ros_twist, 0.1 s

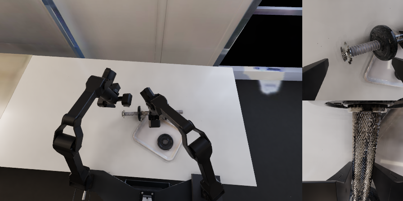R 385 -5 48, 18 9 -98, -97 -12 -19, 20. L 378 167 136, -1 -34 -94, -4 -94 34, 86. Camera 58 -8 914, 43 2 -90, 7 -100 1

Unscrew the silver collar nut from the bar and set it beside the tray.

right_twist: {linear: {x: 0.003, y: -0.002, z: 0.020}, angular: {x: 0.00, y: 0.00, z: 0.00}}
right_gripper: {position: 0.000}
left_twist: {linear: {x: 0.000, y: 0.000, z: 0.000}, angular: {x: 0.00, y: -0.27, z: -0.75}}
left_gripper: {position: 0.086}
